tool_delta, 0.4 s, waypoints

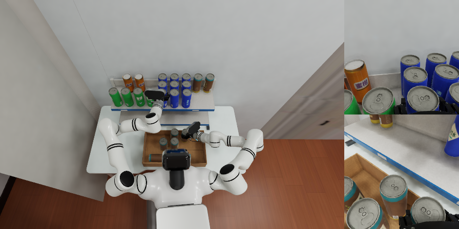R 98 1190 551, -43 77 48, 74 0 67, 57. L -64 882 673, 8 49 87, 100 0 -9, 61. Camera 1319, 0 86 51, 100 0 0

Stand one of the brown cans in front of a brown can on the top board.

R567503398496497506459 L486484441488487508501
